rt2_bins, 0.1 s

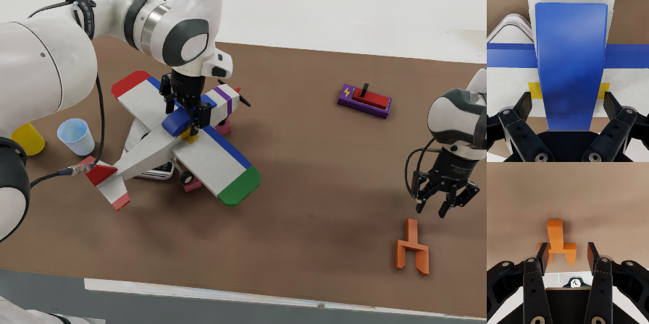R 355 -423 66, -48 7 -87, -13 -99 0, 50. L 493 193 142, -24 20 -95, -64 -77 0, 88. Camera -4 8 856, 49 3 -87, 9 -100 2

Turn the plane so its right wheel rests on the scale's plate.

0 128 128 128 128 128 128 111 128 128 128 128 128 128 0
